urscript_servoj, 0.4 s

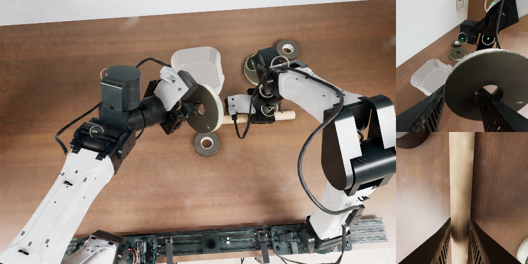R joints 12 115 74 -47 -12 -78, 352 -139 18, -1 20 -98, 100 0 -1, 26. L joints -19 76 54 -15 32 22, 329 35 230, 45 -74 -50, -85 -52 -1, 46. Camera 60 30 791, 31 -1 -95, -7 -100 -1
servoj([0.2150, 2.0156, 1.2949, -0.8200, -0.2067, -1.3694]) # right
rq_move(183) # right
servoj([-0.3341, 1.3285, 0.9508, -0.2617, 0.5625, 0.3887]) # left
rq_move(128) # left

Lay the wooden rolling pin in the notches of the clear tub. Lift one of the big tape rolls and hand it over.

rq_move(255) # right
servoj([-0.3359, 1.3232, 0.9630, -0.2506, 0.5597, 0.3829]) # left
rq_move(255) # left
